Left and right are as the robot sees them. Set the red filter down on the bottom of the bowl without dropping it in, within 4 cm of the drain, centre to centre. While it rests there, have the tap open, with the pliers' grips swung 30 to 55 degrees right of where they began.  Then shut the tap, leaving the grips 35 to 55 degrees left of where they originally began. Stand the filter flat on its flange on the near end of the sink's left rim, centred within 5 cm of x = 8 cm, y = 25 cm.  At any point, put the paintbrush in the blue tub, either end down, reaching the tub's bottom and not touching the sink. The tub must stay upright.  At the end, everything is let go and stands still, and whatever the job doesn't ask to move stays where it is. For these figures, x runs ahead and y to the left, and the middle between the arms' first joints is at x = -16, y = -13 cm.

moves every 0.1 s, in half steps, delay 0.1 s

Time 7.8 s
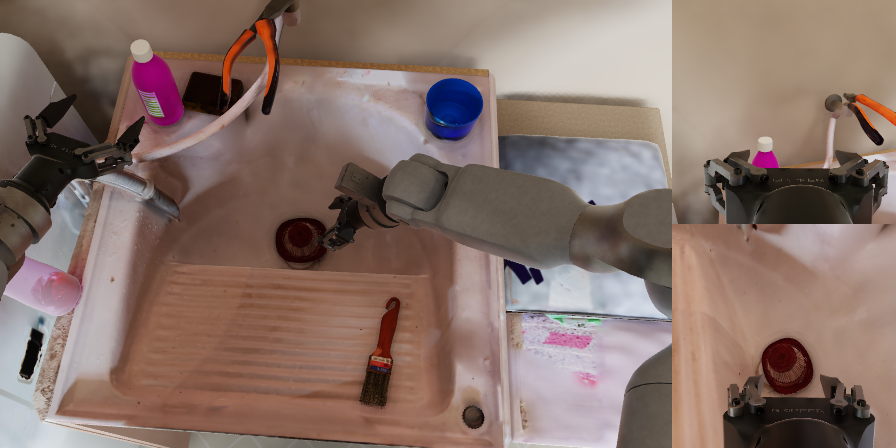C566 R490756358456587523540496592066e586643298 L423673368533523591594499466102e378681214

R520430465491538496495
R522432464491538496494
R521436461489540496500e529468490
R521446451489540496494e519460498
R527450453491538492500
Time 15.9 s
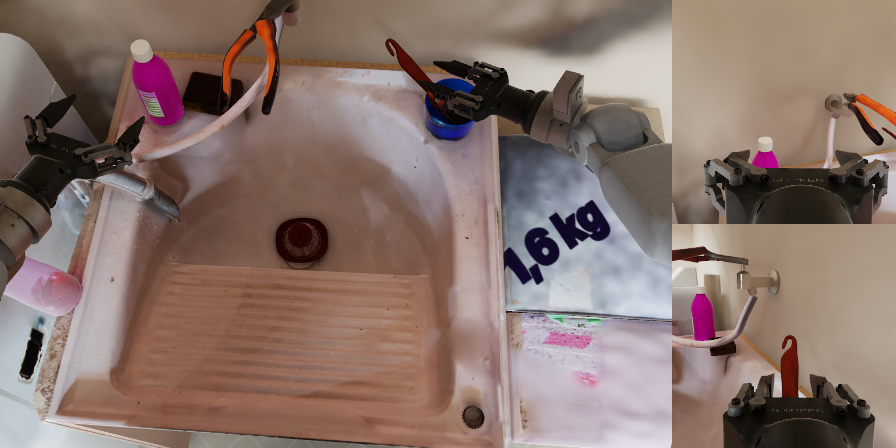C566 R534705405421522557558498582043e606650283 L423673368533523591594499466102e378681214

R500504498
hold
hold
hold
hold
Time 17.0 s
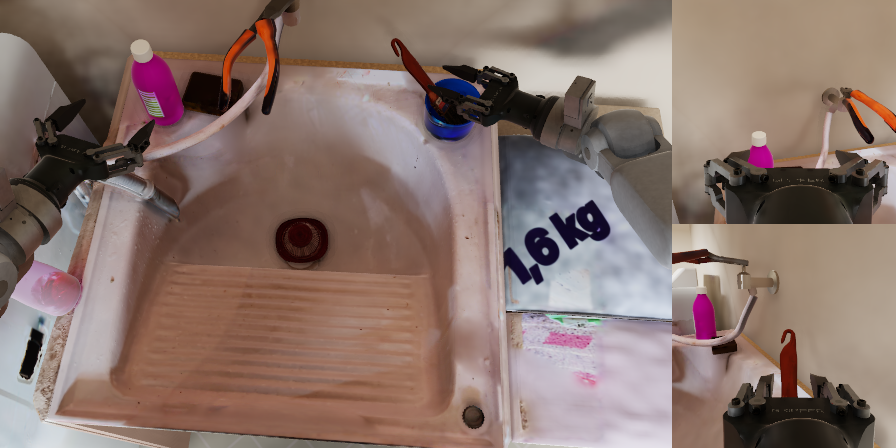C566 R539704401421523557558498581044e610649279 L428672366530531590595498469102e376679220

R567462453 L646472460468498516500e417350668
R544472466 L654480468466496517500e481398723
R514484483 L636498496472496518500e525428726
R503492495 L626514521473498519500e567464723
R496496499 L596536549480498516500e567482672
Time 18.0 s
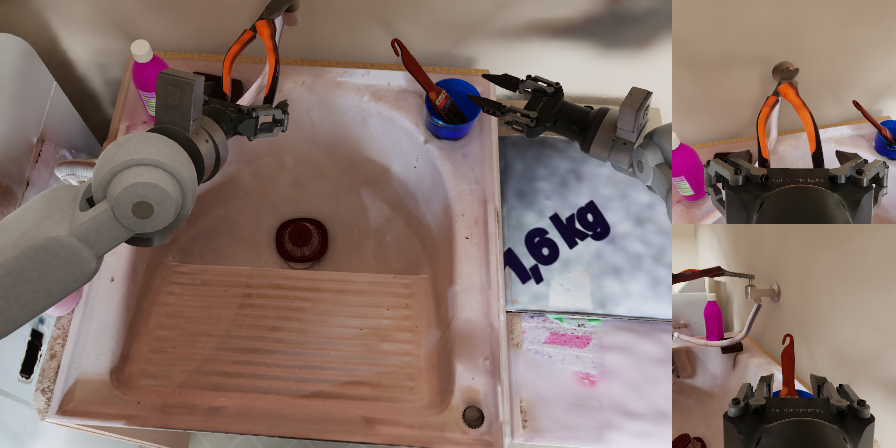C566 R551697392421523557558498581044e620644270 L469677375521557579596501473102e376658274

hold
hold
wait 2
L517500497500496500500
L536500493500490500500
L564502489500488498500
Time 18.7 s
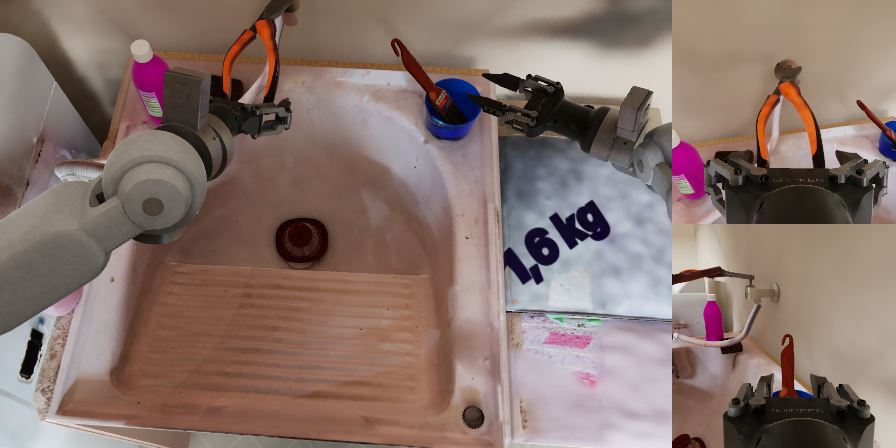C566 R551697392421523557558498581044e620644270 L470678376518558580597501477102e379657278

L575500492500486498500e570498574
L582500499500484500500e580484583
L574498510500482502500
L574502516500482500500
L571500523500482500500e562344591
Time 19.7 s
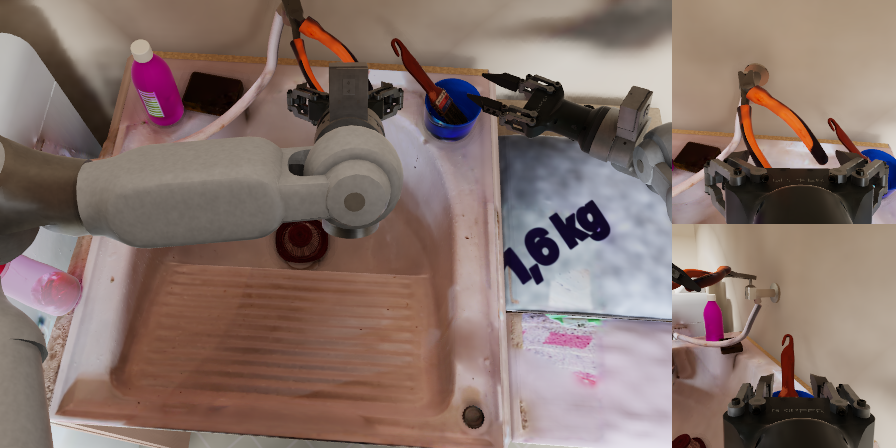C566 R551697392421523557558498581044e620644270 L499678379498557582600501502102e410632309

hold
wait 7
L487500493500504500500
L472500486500508500500
L443500478500516500500e411472458
L426500472500522500500e383468436
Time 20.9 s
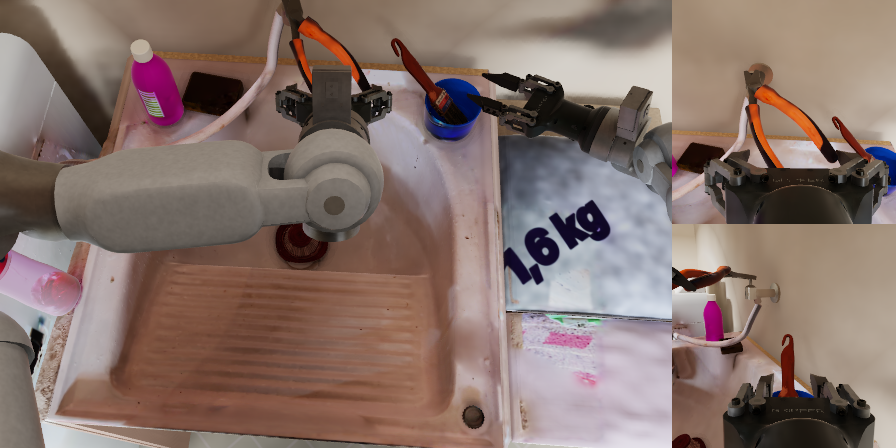C566 R551697392421523557558498581044e620644270 L495678378502558582600500497102e403631305

L404498479500524502500
L405498484500526502500
L402498499502526500500
L404500510500528500500
L409502523500534502500
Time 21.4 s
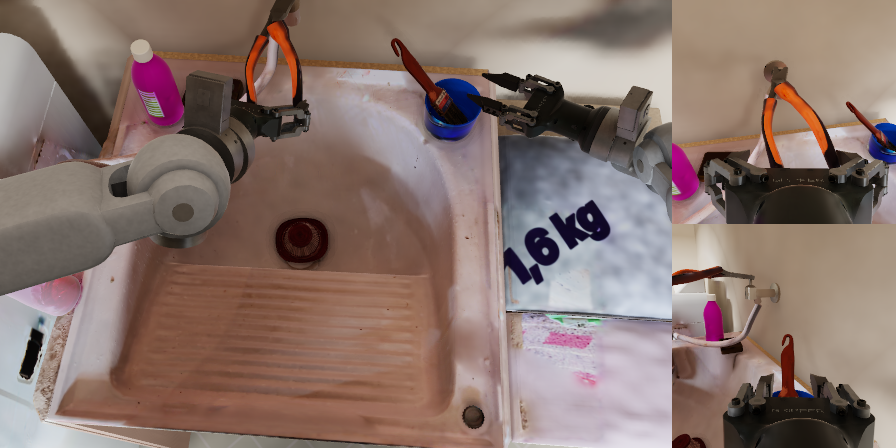C566 R551697392421523557558498581044e620644270 L473678375522557579596500473102e373626282

L415500533500538500500
L417502544500536502500
L417502552500536502500
L426502560500538500500
L422504569500536502500
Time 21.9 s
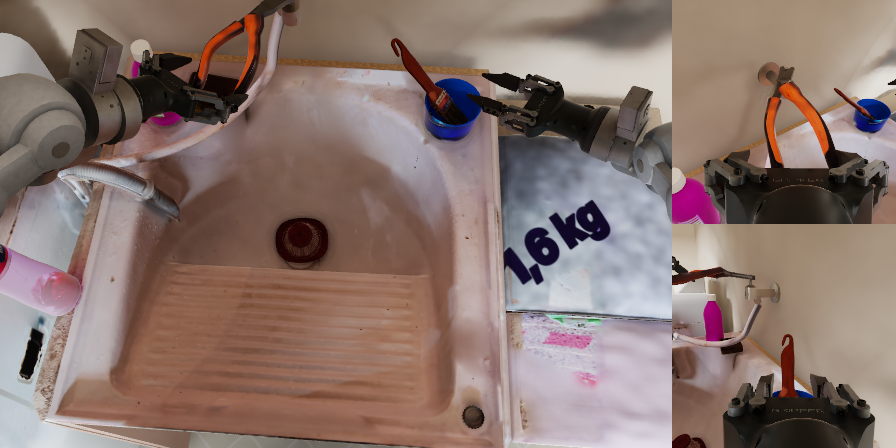C566 R551697392421523557558498581044e620644270 L457678382551557564578501437102e362624264

L434502568500530502500
L445500564500524500500
L459500550500518500500
L467502540500510502500
L481502522
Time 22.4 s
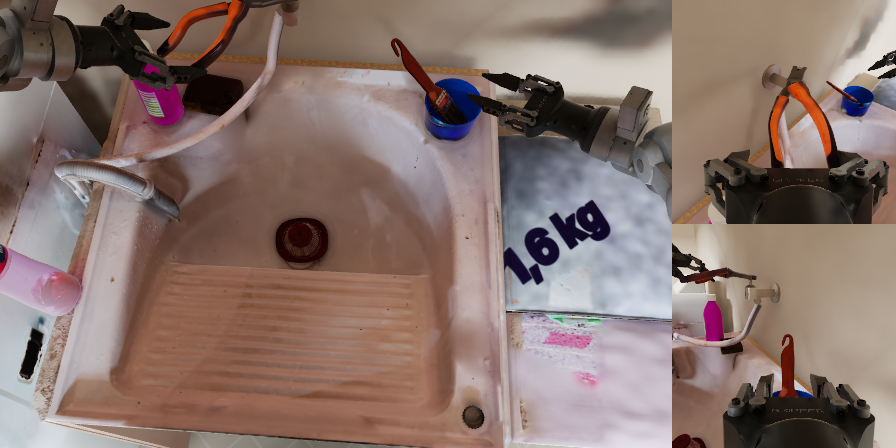C566 R551697392421523557558498581044e620644270 L447678394566558548558500419102e366623273

L490500510
L495500503
hold
hold
hold
hold
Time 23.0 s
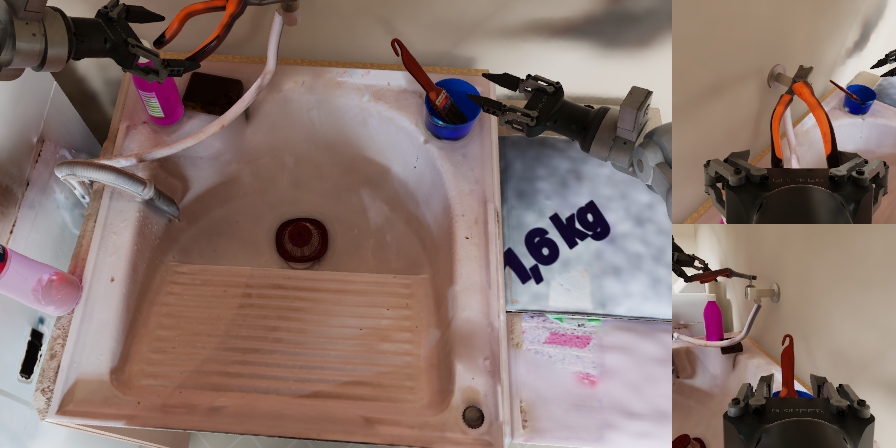C566 R551697392421523557558498581044e620644270 L445678396566558547558501418102e367622274

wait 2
L486490489
L470480477
L459486450501504504500
L462498428500508510500
L504546423498514518492
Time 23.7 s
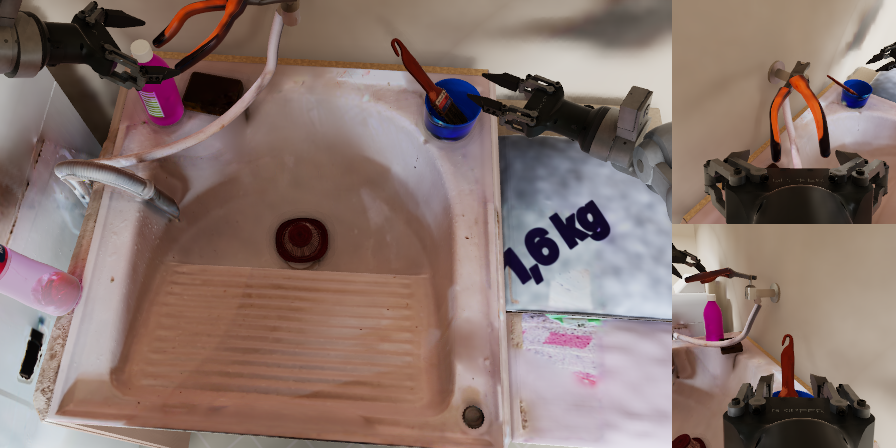C566 R551697392421523557558498581044e620644270 L438676389565560547557503418102e364621269

L547582432499518522492
L570606429497522524489
L566606430497520524493
L563606436497520524492
L560610437497520524494
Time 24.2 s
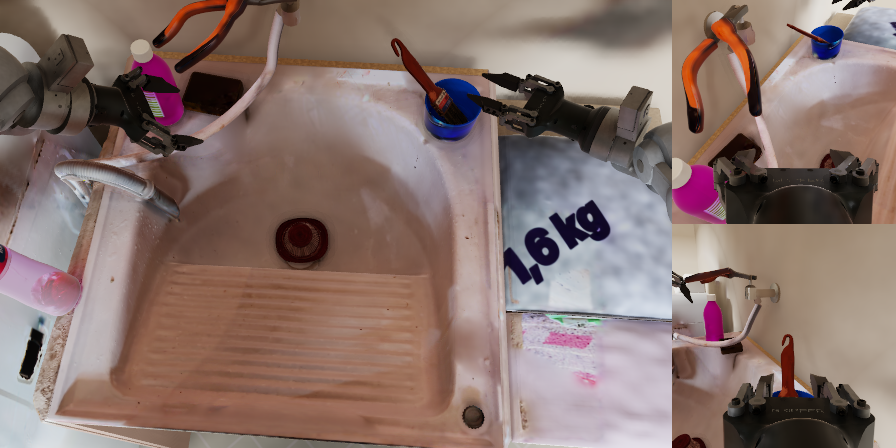C566 R551697392421523557558498581044e620644270 L447697374557573537542513410089e363623267

L559612445497518522492e519528535
L556616449497518522495e524534540
L554616458498518520493
L550618466498516520495
L545624473498514520493
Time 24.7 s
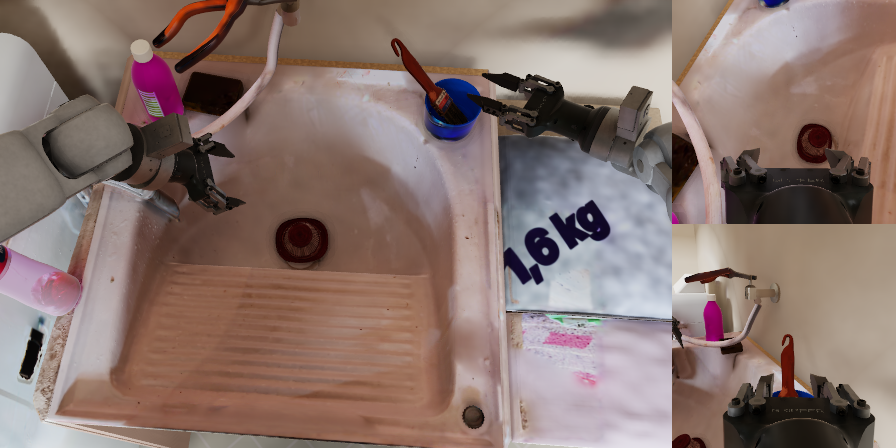C566 R551697392421523557558498581044e620644270 L460726363546584529524519405079e370629278

L541624478496514518500
L536622483496512518494
L532618486498510518500
L523590489499508514500
L514564493498506510500
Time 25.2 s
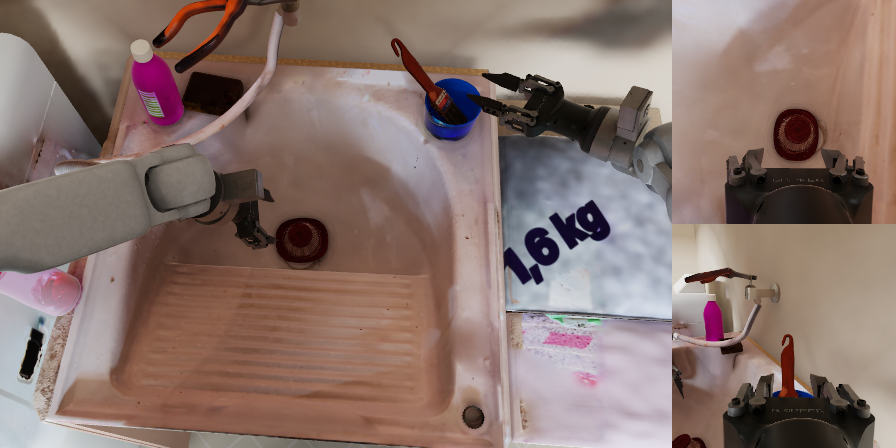C566 R551697392421523557558498581044e620644270 L471756358535591523509521403071e384638292

L504530501
L500512498
L496502499
L498502498
L498502498
L498502498
L498502498
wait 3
L510518502
L521534507498500498500
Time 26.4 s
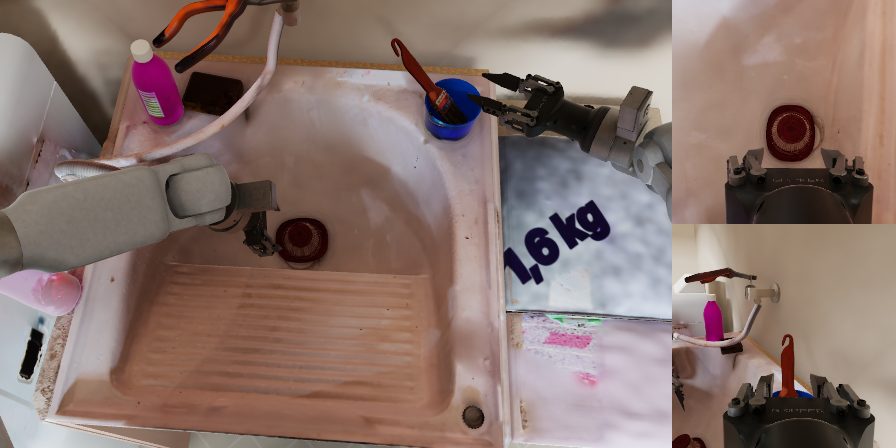C566 R551697392421523557558498581044e620644270 L472762358532592522507521402070e389642295

L536558512497500495500
L539570521497498495500
L527562518
L513544517
L505518513502498500460
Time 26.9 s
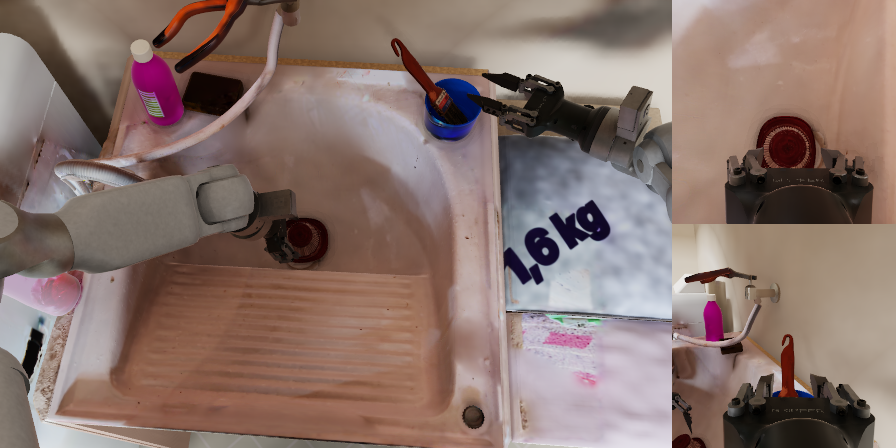C566 R551697392421523557558498581044e620644270 L480776360535592519507518402070e398650299

L503504505500500500460
L501498504500500500460
L502500500500500500460
L502500500500500500460
L502500500500500500460
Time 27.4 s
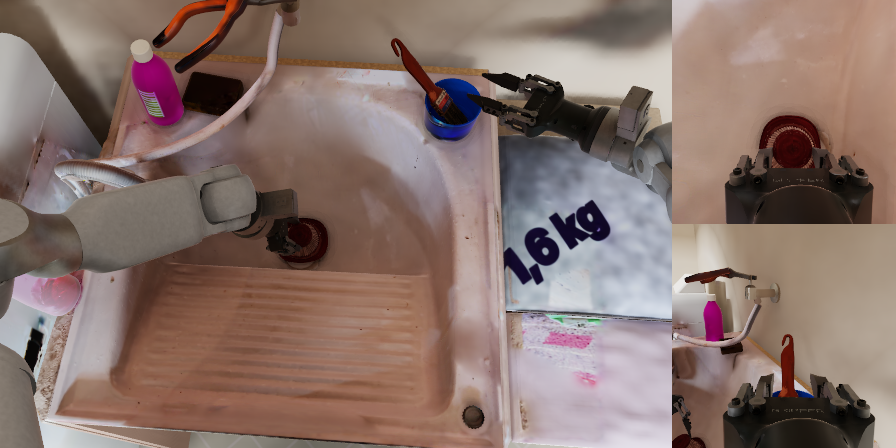C566 R551697392421523557558498581044e620644270 L480778361534592520508518402048e400651299

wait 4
L502474500
L500450502
L495406503496504499490
L492376498490506500490
L489360494487506501490
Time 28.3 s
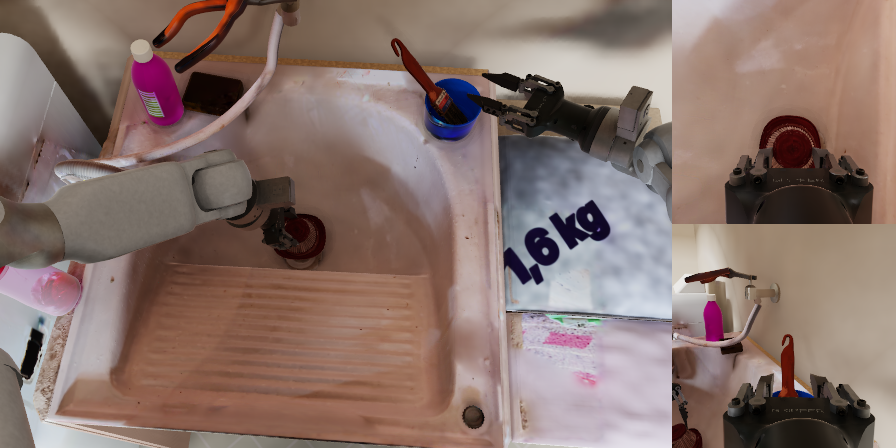C566 R551697392421523557558498581044e620644270 L479765360534593516506515401048e396644299

L485362483483508503490
L468376460483510503490
L450388448487508503490
L432414424493506503490
L431428412498506500490
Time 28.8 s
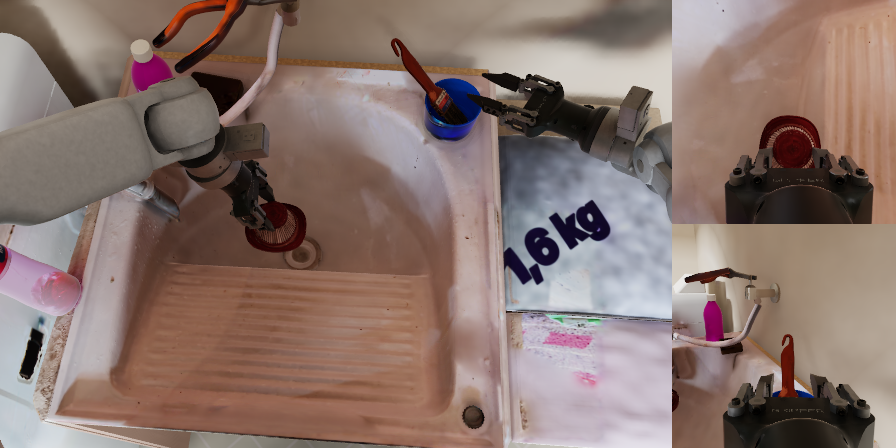C566 R551697392421523557558498581044e620644270 L470734351532595501500501400048e385625294

L428440397498506500490
L430440399500508500490
L429444401
L429450403
L426458406502498502490
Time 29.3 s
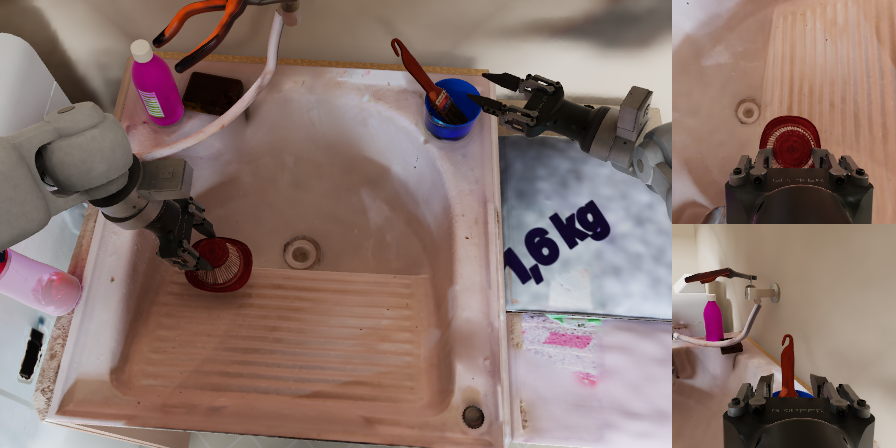C566 R551697392421523557558498581044e620644270 L449719327532595499496500400048e365619269

L425462410
L426468415502494502490
L425474419501490504490
L425480422503488507490
L425482429505486507490
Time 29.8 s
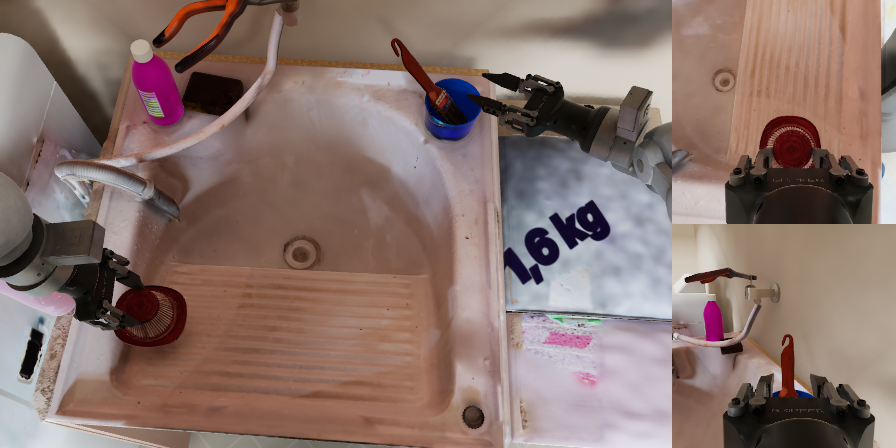C566 R551697392421523557558498581044e620644270 L428711304527596501502500400048e355624234

L427488429503486507490
L427490431503486505490
L441518449501490504490e518482406
L460544469502494502490e509458447
L478548481
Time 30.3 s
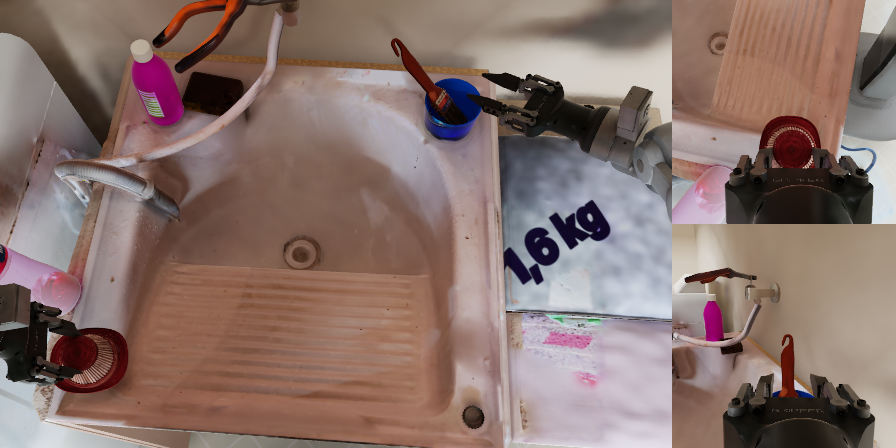C566 R551697392421523557558498581044e620644270 L410712289523597506513503401048e357630205

L490540492
L497522497500500502522
L496506499500500502522e499488504
L498500502500500500519e500488502
L498500500500500500506
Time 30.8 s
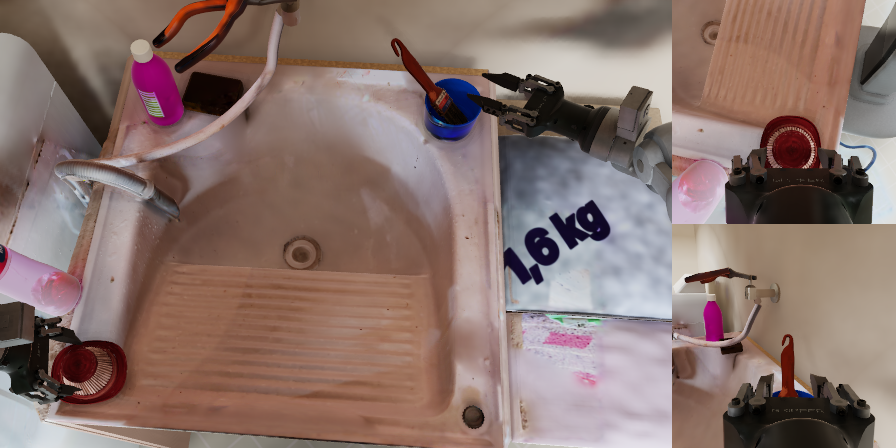C566 R551697392421523557558498581044e620644270 L408719287522597506514502401065e357626203

hold
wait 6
L496482499
L492464498
L480438500
L472422498e508472473
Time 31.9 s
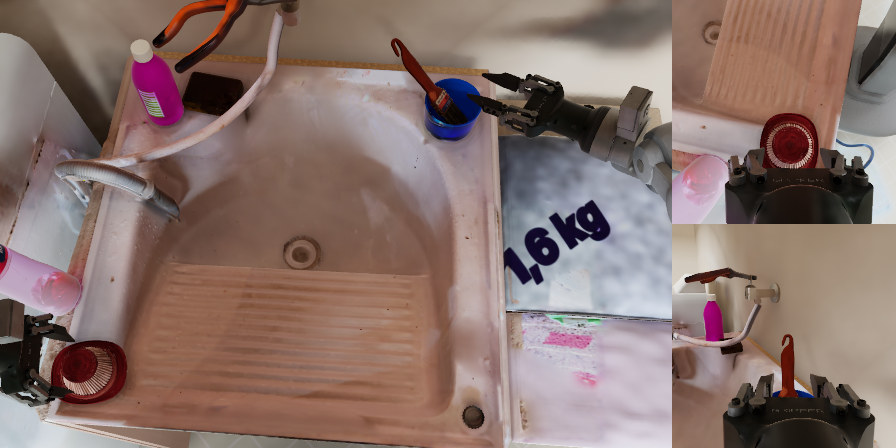C566 R551697392421523557558498581044e620644270 L407714286522597505514502401068e358625201

L471434502e507460479
L474456498
L486480497
L496494499e500490498
Le500490500
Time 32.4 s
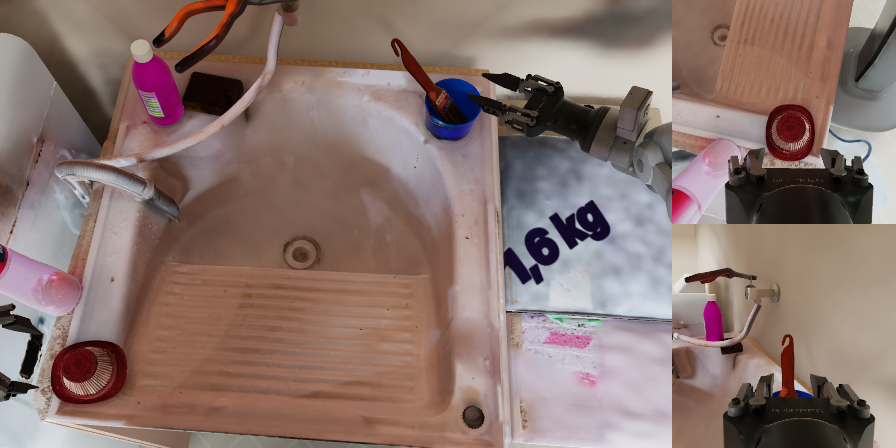C566 R551697392421523557558498581044e620644270 L402702286522597506514503401068e359621197

hold
hold
hold
hold
hold
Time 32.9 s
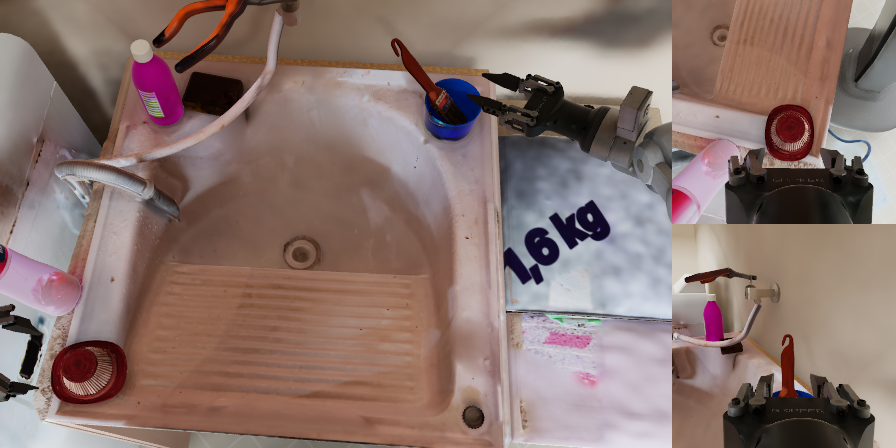C566 R551697392421523557558498581044e620644270 L402702286522597506514503401068e359620197

hold
hold
hold
hold
hold
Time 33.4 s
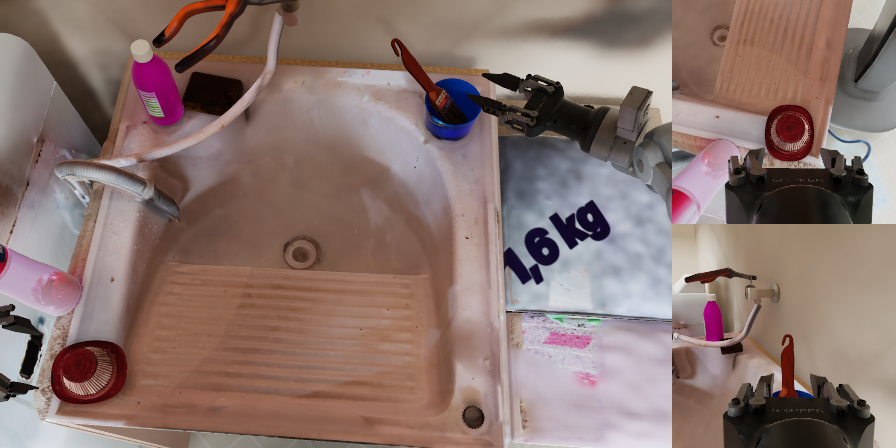C566 R551697392421523557558498581044e620644270 L402702286522597506514503401068e359620197

hold
hold
hold
hold
hold
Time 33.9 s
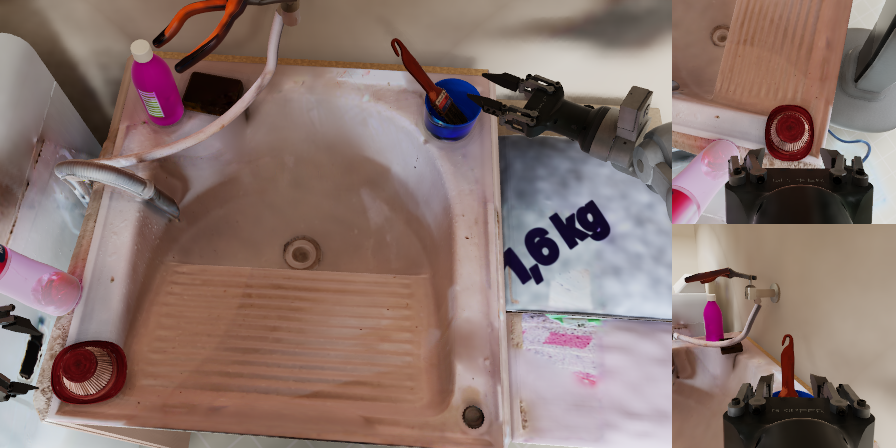C566 R551697392421523557558498581044e620644270 L402702286522597506514503401068e359620197

done
